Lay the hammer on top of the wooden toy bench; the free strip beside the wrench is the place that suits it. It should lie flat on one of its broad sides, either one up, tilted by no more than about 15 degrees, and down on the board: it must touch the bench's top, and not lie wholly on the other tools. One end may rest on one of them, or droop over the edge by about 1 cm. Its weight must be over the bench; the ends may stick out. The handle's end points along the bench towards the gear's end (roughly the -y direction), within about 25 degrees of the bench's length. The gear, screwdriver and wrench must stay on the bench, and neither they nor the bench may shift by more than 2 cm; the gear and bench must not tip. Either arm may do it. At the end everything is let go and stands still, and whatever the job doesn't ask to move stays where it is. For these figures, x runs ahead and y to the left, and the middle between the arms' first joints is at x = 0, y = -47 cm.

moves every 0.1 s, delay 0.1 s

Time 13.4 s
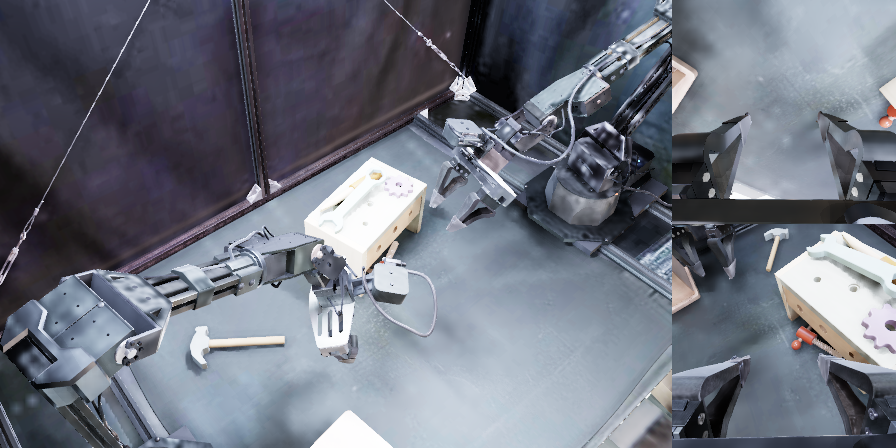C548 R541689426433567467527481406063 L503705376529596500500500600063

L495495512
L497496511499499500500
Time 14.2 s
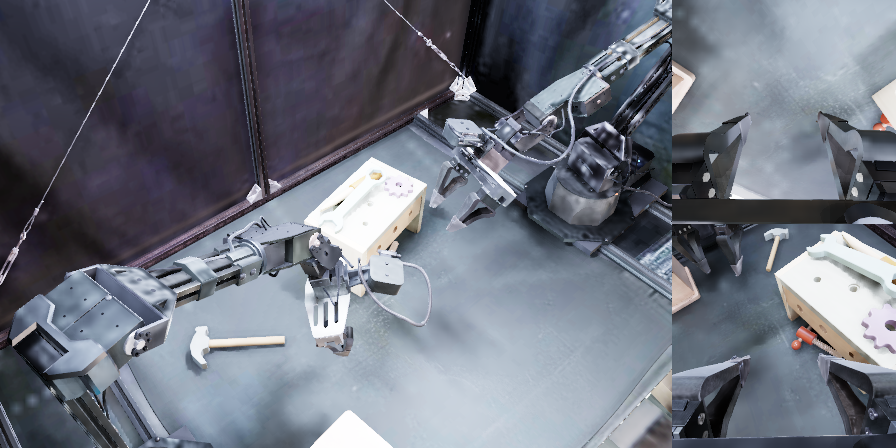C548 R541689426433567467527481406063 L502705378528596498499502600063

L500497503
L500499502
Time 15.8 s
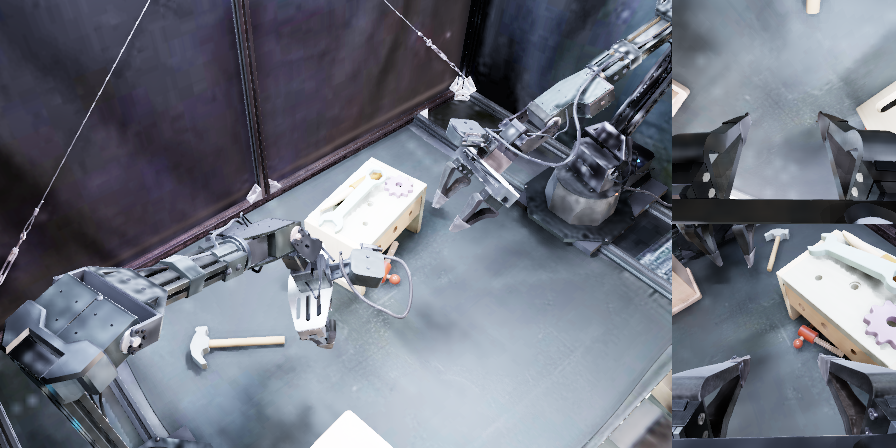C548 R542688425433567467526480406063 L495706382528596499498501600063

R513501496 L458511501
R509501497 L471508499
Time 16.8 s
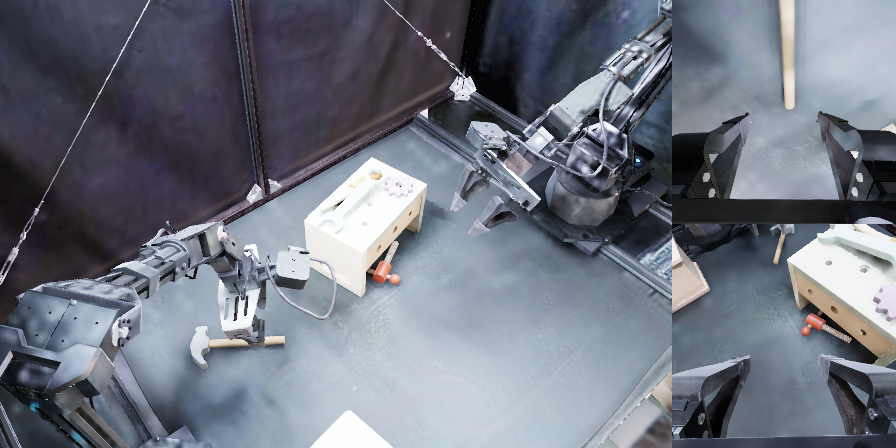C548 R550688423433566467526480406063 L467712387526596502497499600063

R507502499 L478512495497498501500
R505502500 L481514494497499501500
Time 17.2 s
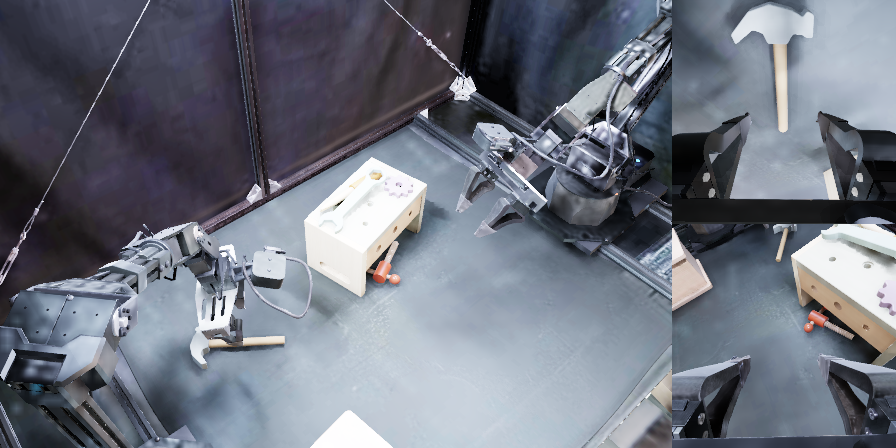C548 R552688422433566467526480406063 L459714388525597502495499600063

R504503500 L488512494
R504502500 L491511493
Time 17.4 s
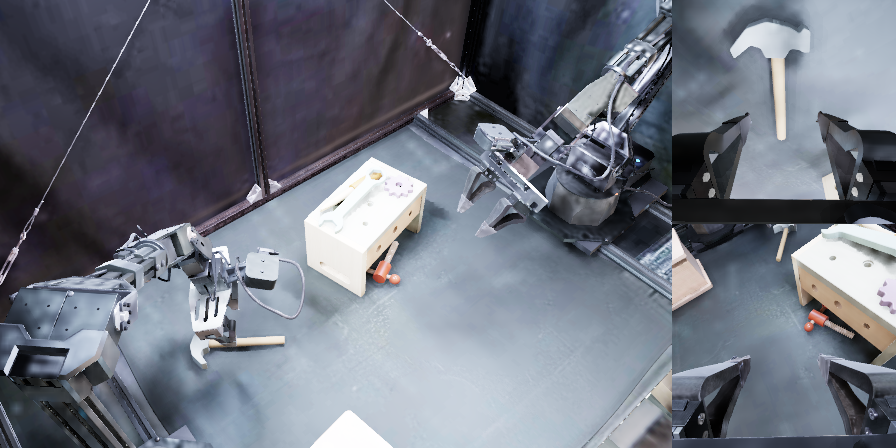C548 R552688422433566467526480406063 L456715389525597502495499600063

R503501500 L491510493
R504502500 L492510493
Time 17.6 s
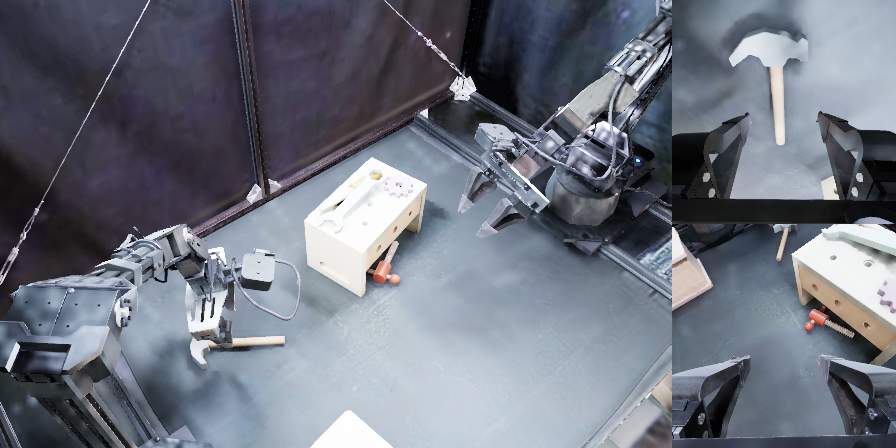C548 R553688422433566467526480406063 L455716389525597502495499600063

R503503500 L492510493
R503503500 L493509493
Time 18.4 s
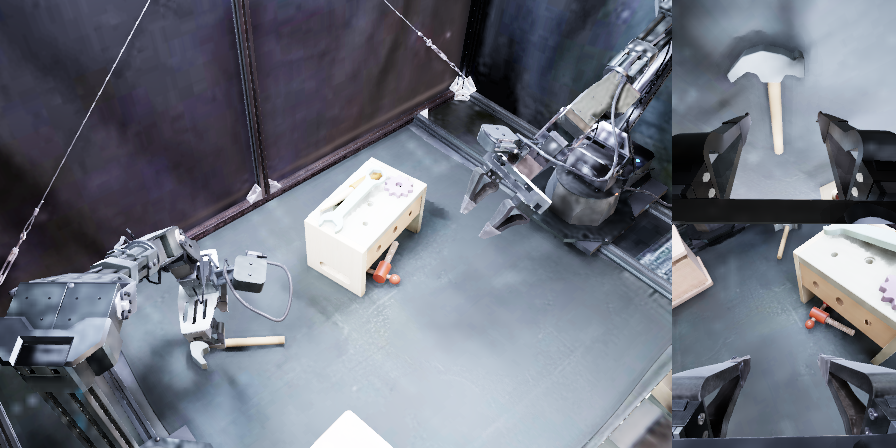C548 R554688422433567467527480406063 L452718389525597502495499600063

L500504494
L500502496
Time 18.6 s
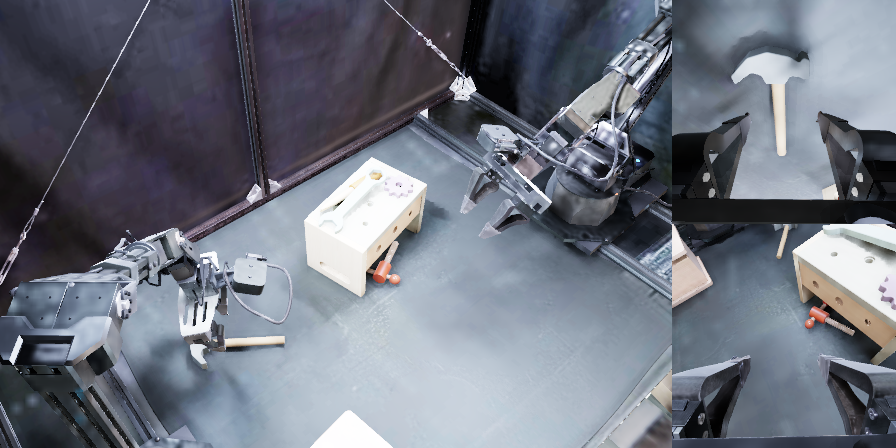C548 R554688422433567467526481406063 L452718388525597501495500600063

L501501498
hold
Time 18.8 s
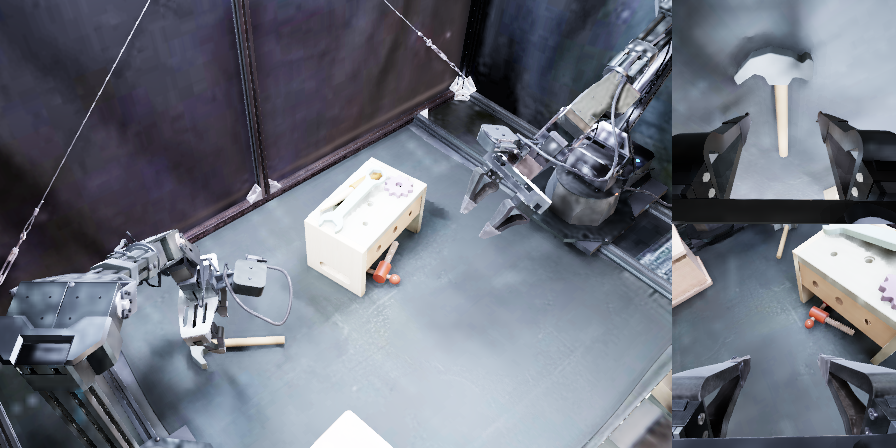C548 R554689422433567468526481406063 L452719388525597500495501600063

hold
L500508499500499501500
L500514500
L500516500
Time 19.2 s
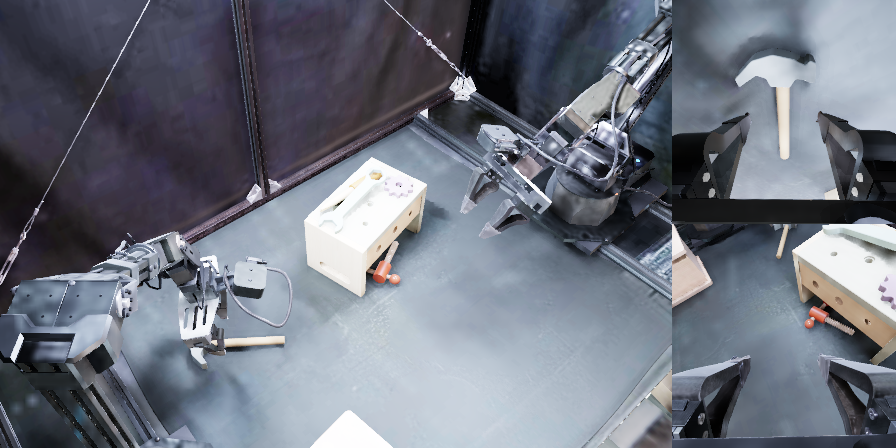C548 R554689422433567468526481406063 L452720387524597500494501600063

L501514500
L501511500
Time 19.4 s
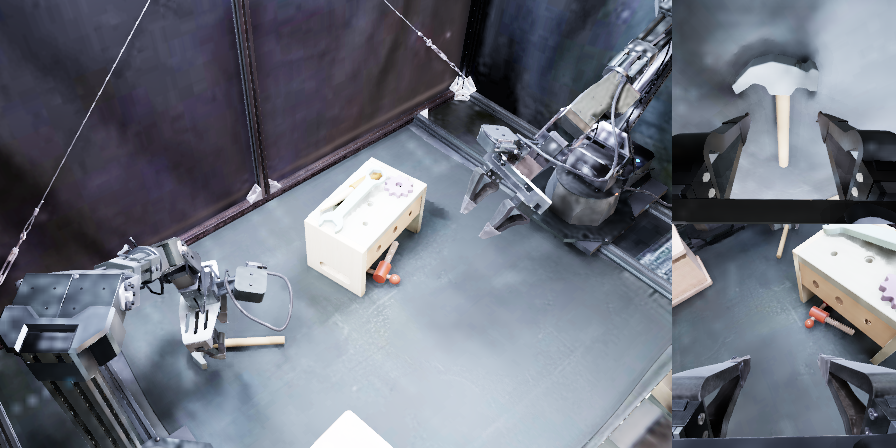C548 R554689422433567468526481406063 L451723387524597500493501600063

L502507500
L501506500
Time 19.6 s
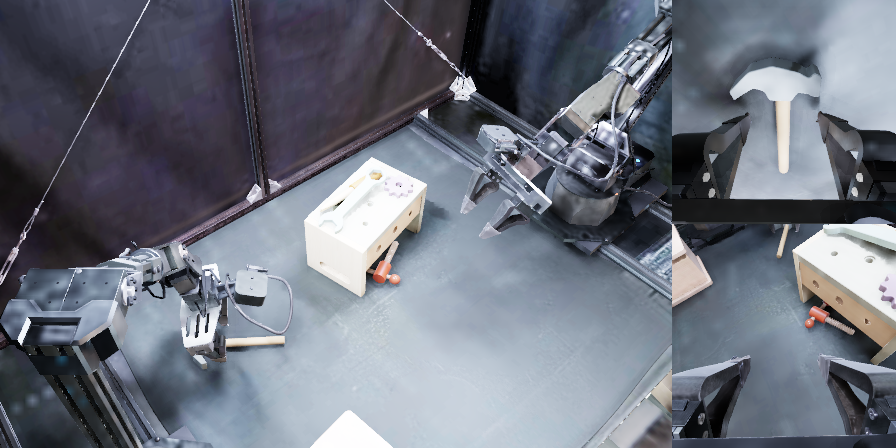C548 R554689422433567468526481406063 L451725387524597500493501600063

L501507500
L501508500
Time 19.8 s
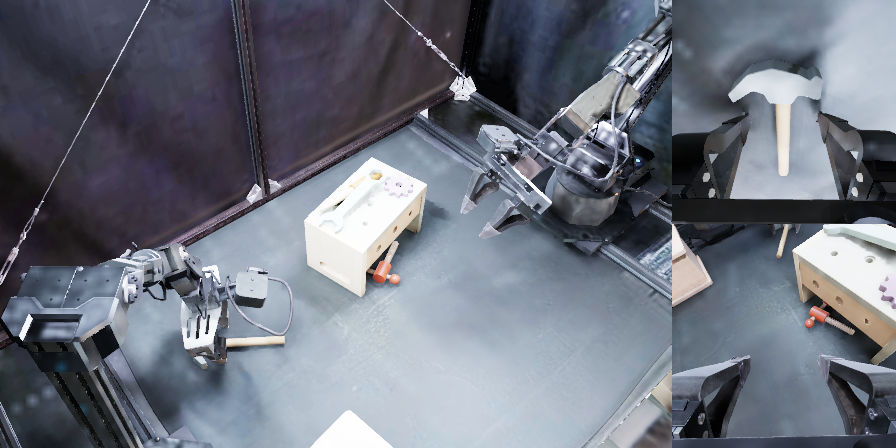C548 R554689422433567468526481406063 L451726387524597500493501600063

L502508501
L502506500
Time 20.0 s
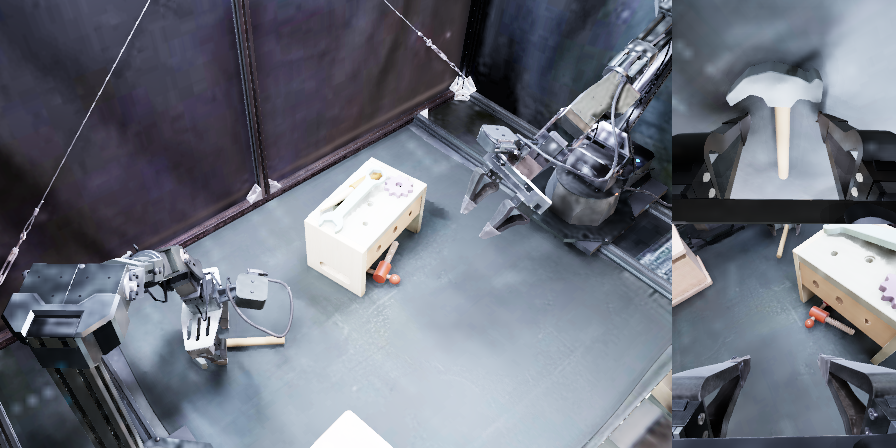C548 R554689422433567468526481406063 L451727388524597501493501600063

L501505499
L500505499
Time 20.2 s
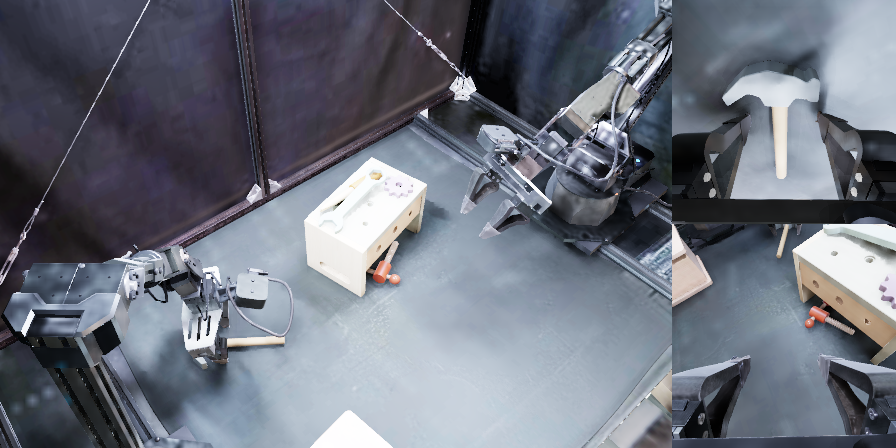C548 R554689422433567468526481406063 L452727388524597502493500600062

L501505498
L501505498
L500505498
L500505498
L501504498
L501505498
L501505498
L500504498
L501504498
L500504498
L500505498
L501505498
L501501498
L501498497
L500498497499501500460
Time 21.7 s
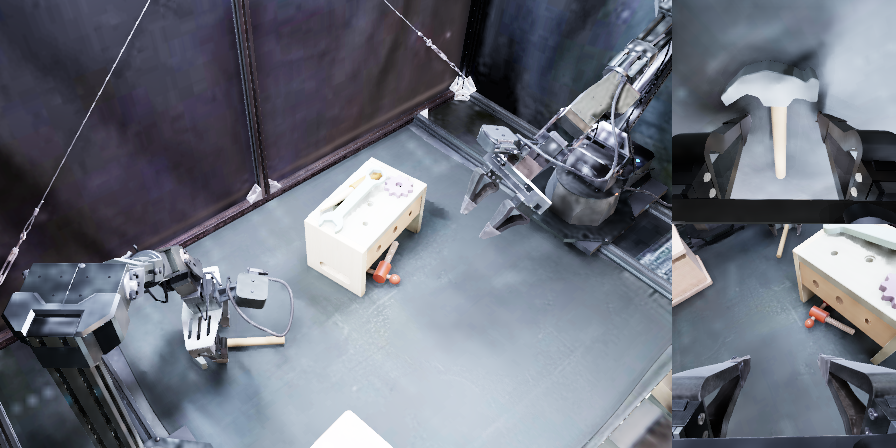C548 R554689422433567468526481406063 L452727388524597502493500600062

L501499498499501500460
L501500498499501500460
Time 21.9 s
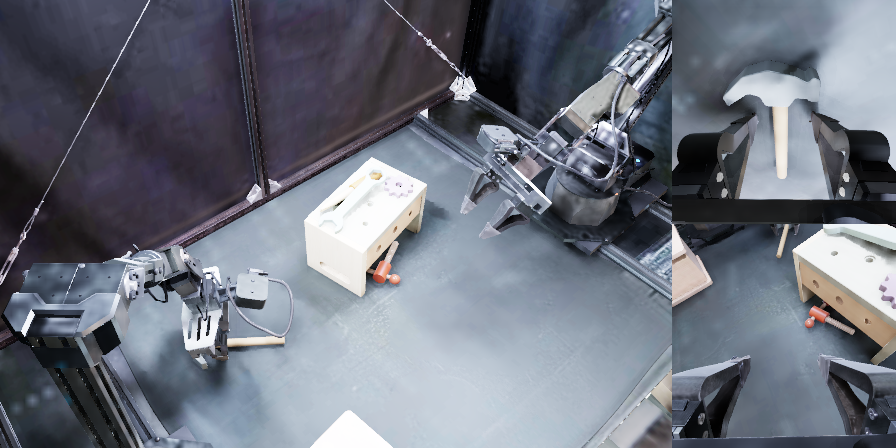C548 R554689422433567468526481406063 L452727388524597501493501600040

L501499500500501500469
L501500500500500500481
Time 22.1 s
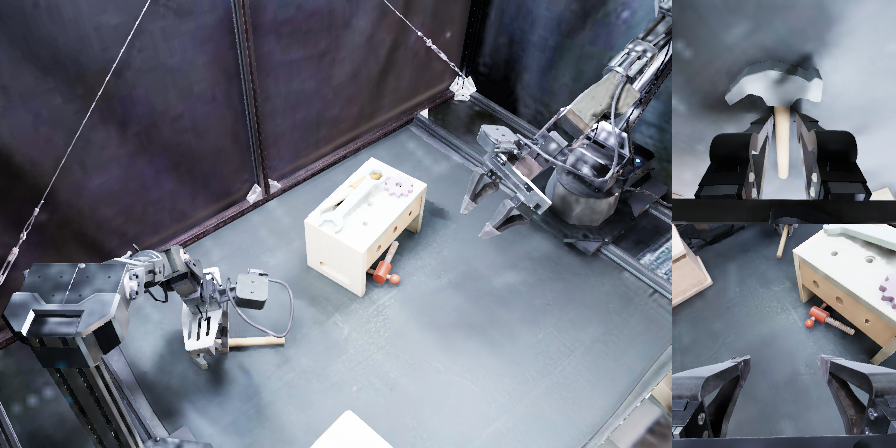C548 R554689422433567468526481406063 L452727387525597501493501600014

L501500500500500500490
L500499501500500501490
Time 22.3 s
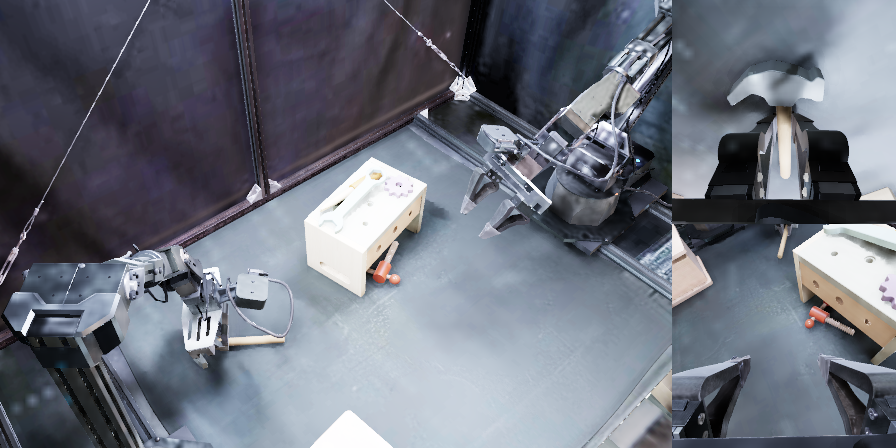C548 R554689422433567468526481406063 L452727387525597501493501600010

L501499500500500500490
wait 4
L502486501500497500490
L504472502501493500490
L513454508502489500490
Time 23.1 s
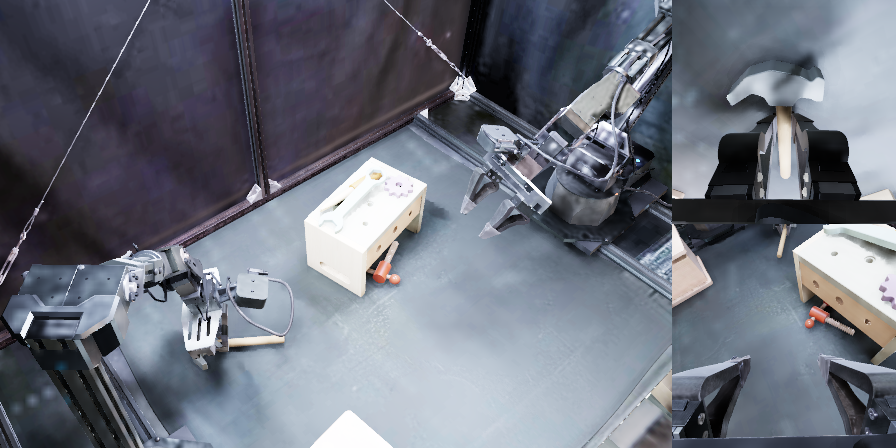C548 R554689422433567468526481406063 L452725386524597499490503599010

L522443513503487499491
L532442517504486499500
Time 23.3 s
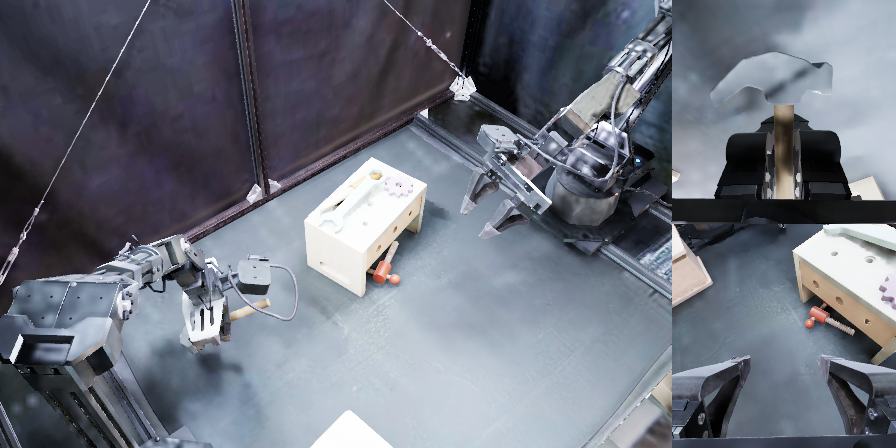C548 R554689422433567468526481406063 L454718387524597501481503598002

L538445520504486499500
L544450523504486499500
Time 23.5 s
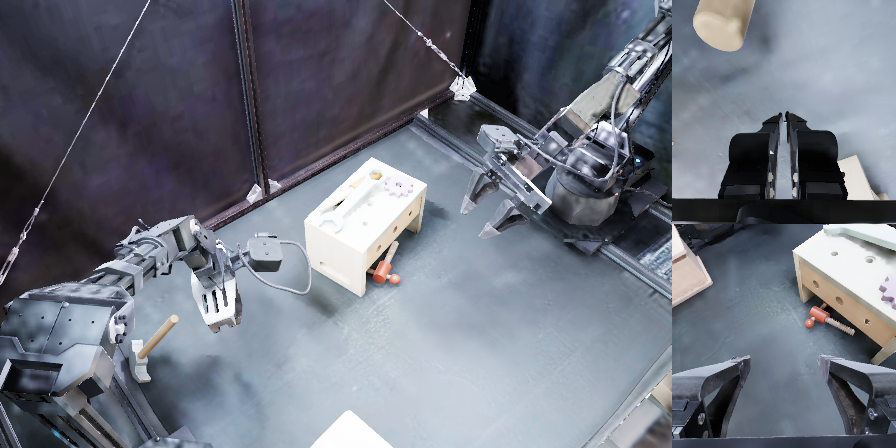C548 R554689422433567468526481406063 L460708389524597504471503596000

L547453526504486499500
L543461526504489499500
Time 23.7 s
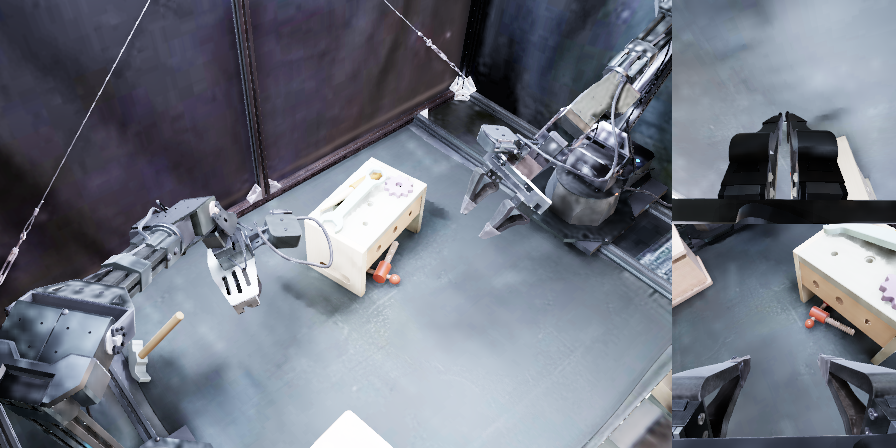C548 R554689422433567468526481406063 L468700393523597507462503592000

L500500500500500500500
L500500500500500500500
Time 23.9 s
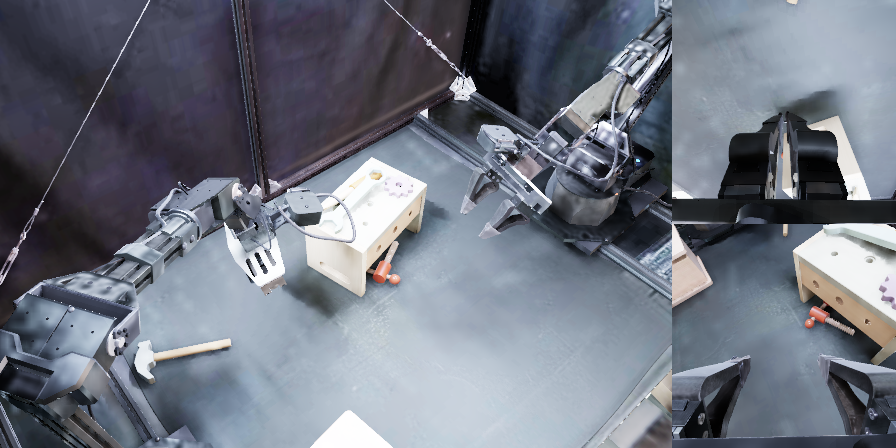C548 R554689422433567468526481406063 L474696395523597509458502591000

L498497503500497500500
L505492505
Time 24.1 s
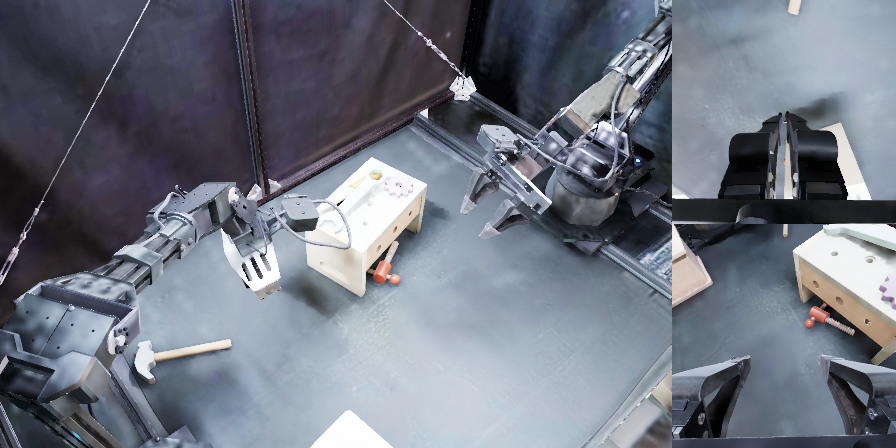C548 R554689422433567468526481406063 L472697394522597507457503590000

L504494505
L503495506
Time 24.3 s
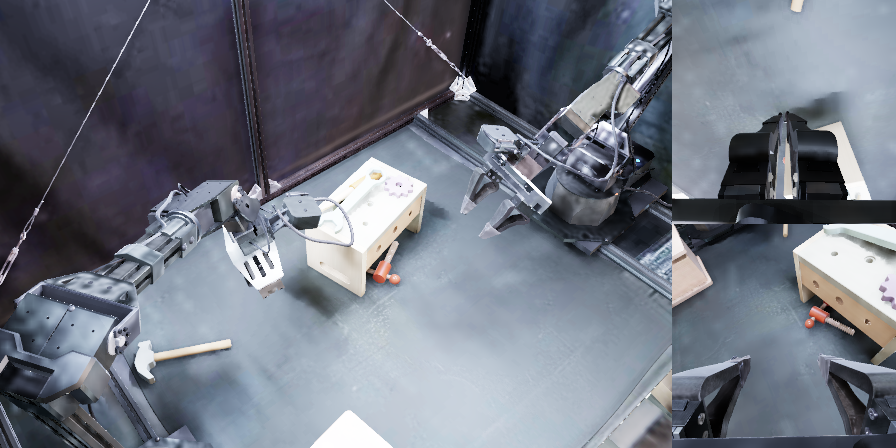C548 R554689422433567468526481406063 L473697394522597507456504590000

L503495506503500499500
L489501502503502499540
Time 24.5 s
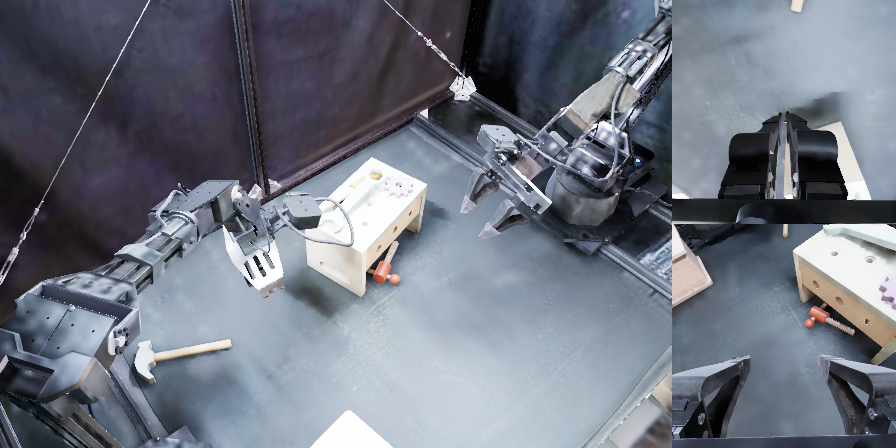C548 R554689422433567468526481406063 L473697394522597507456503590000

L476508496502504499540
L465514492501504499540
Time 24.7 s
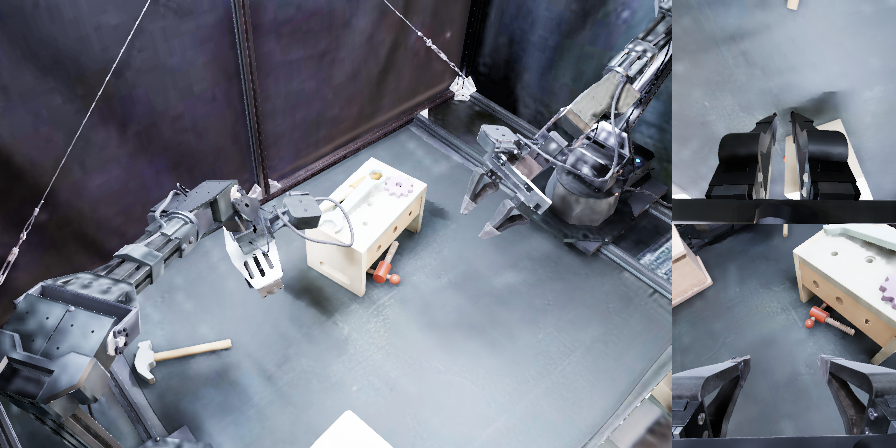C548 R554689422433567468526481406063 L472697394523597508459502591019

L461516489501504500533
L463515489501503500520
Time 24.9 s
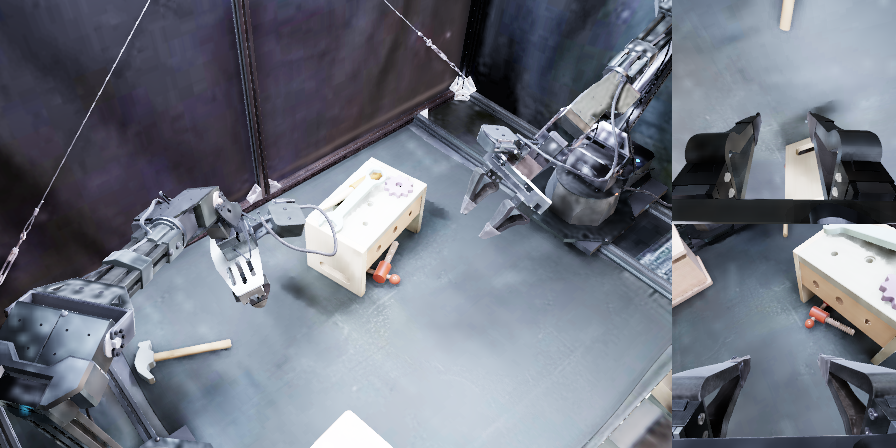C548 R554689422433567468526481406063 L466699393523597508462502592048

L463515488501503500508
L462516487501504499500
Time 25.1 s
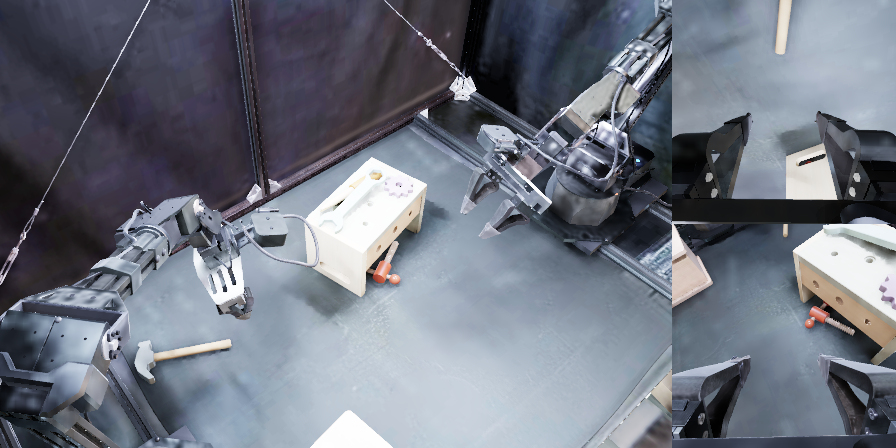C548 R554689422433567468526481406063 L459702392523597508465501594061

L464515488501504499500
L464516488500503499500
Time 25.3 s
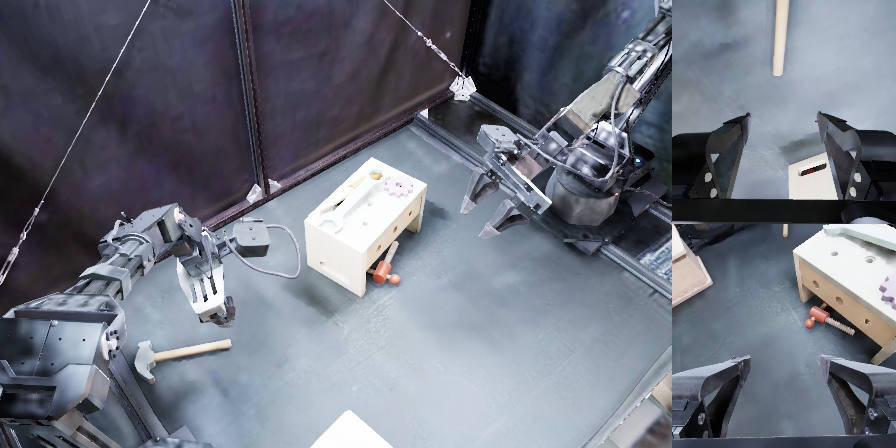C548 R554689422433567468526481406063 L453705390524597508468500595061

L465517487500503500500
L468517487500503500500
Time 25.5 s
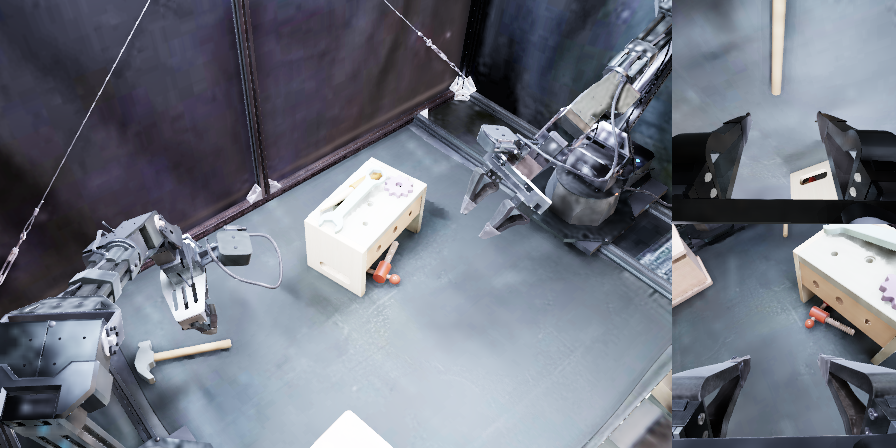C548 R554689422433567468526481406063 L446707389524597508471500596061

L478514490
L483514492499502499500
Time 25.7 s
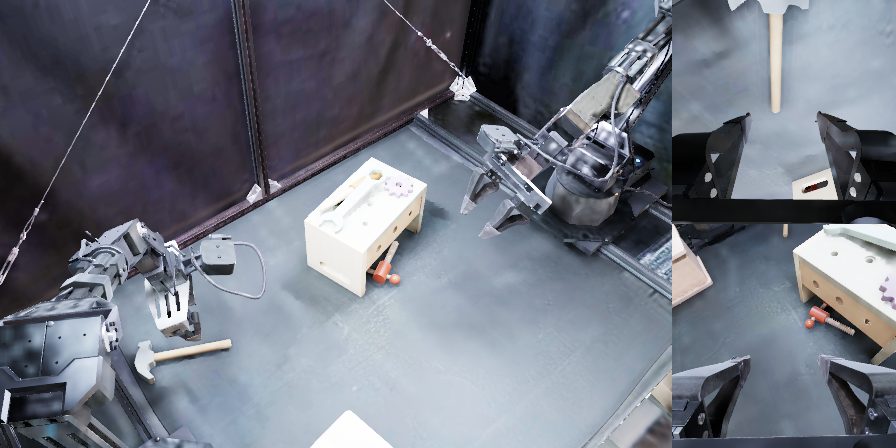C548 R554689422433567468526481406063 L441709387524597508473499596061

L486515491
L486515491498501499500
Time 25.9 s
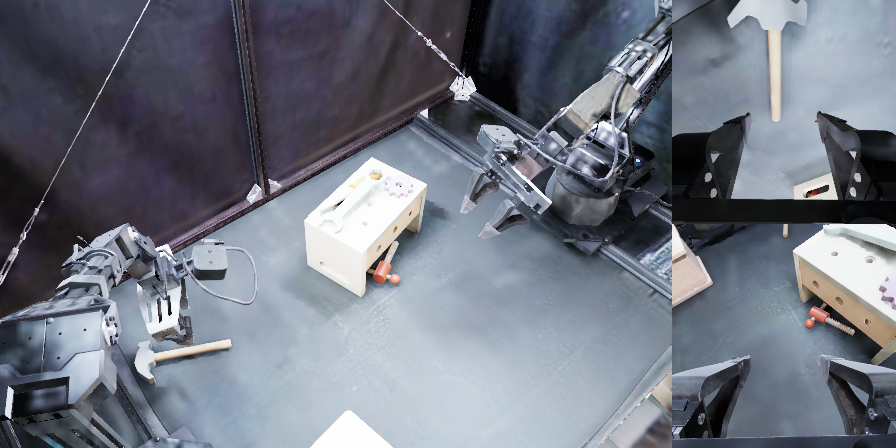C548 R554689422433567468526481406063 L438711387525597508475498597061

L488513493
L490511493499501499500
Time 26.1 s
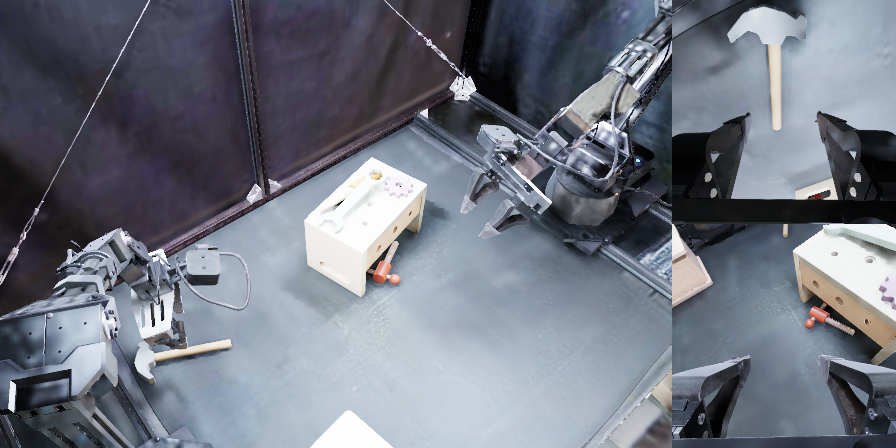C548 R554689422433567468526481406063 L436712386525597508476499597061

L492510493
L493509493
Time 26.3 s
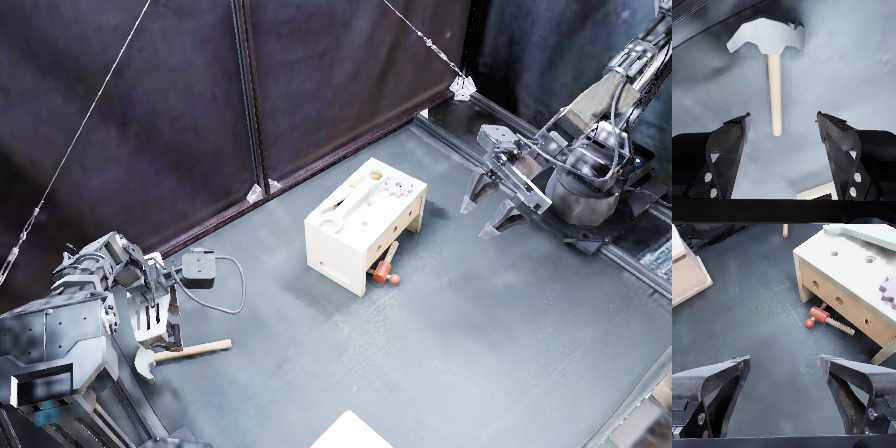C548 R554689422433567468526481406063 L434714386525597508477498597061

L494510493498500499500
L494510493
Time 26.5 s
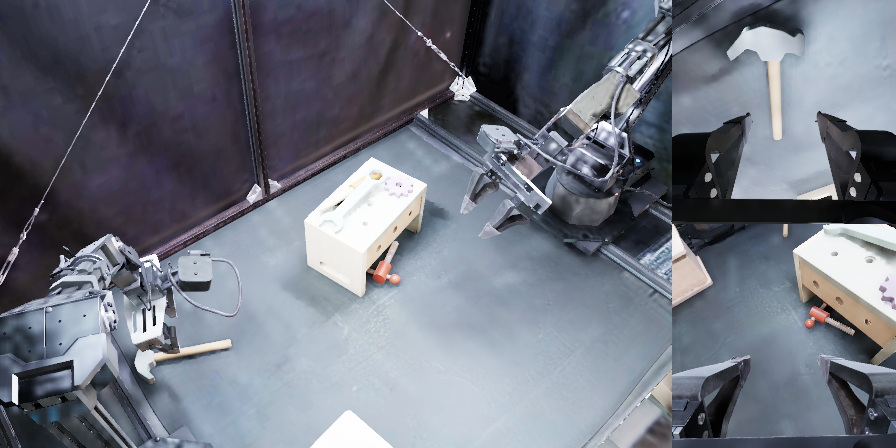C548 R554689422433567468526481406063 L433714385525597508477498597061

L494509493498501499500
L496507494
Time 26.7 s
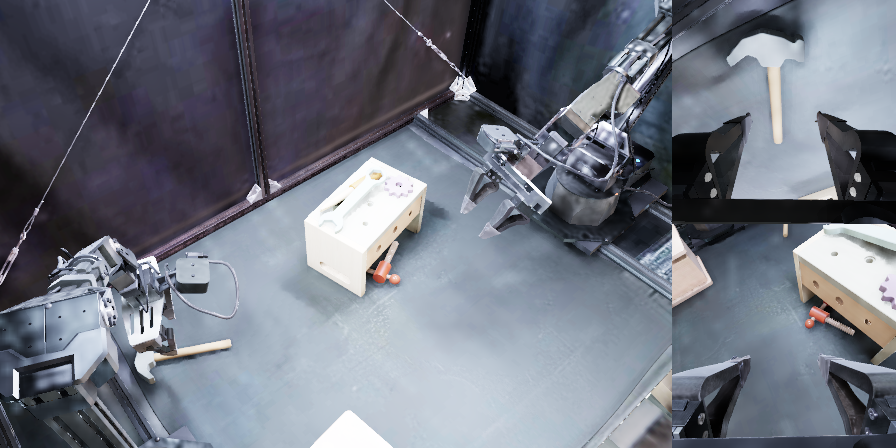C548 R554689422433567468526481406063 L432715385525597507478499598061

L499505495
L500504495
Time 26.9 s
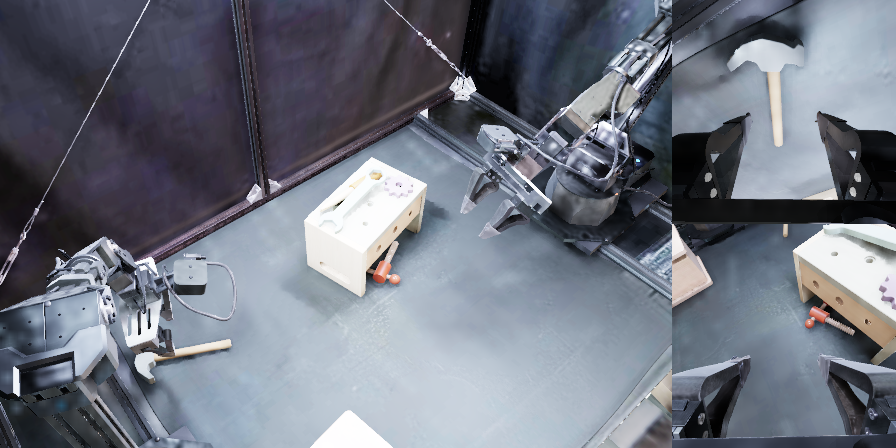C548 R554689422433567468526481406063 L431716385525597507479499598061

L500504495
L501504495
L500503496
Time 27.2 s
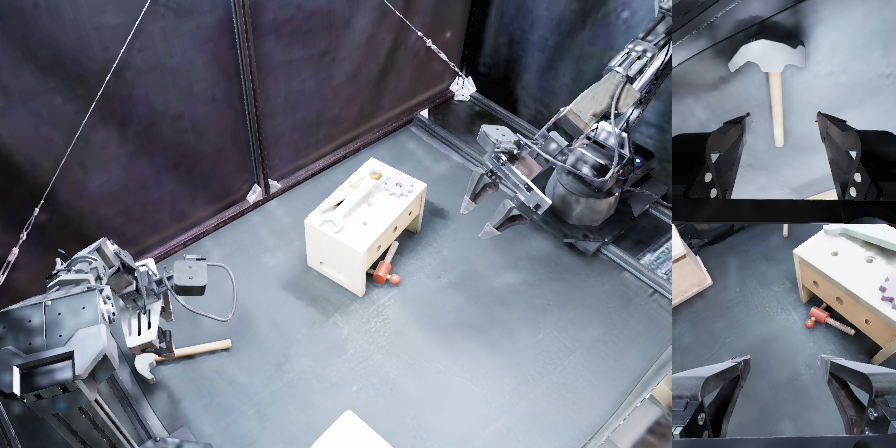C548 R554689422433567468526481406063 L431716384525597506479499598061

L499502497
L500501498
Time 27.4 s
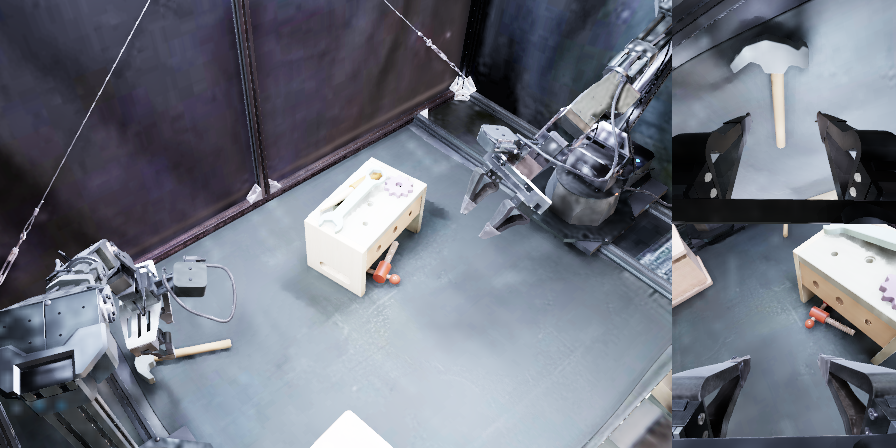C548 R554689422433567467526481406063 L431717384526596506479500598061

hold
hold
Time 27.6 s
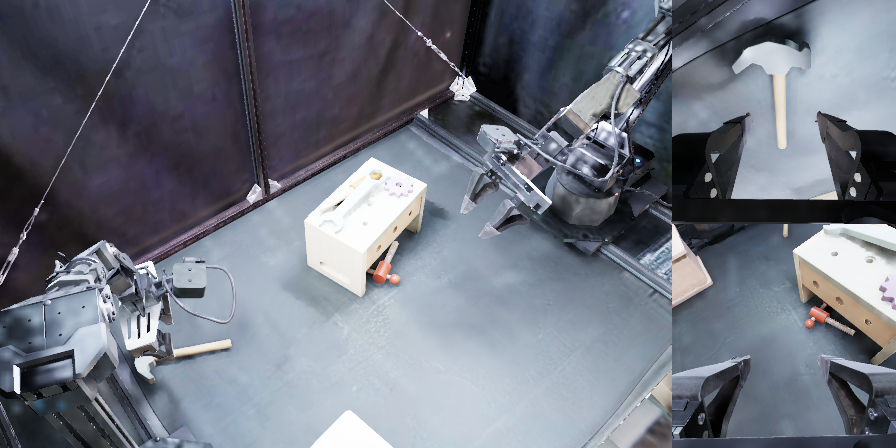C548 R554689422433567467526481406063 L431717383526596506478500598061

hold
L499509499500499501500
L498516497
L498518497499500502500
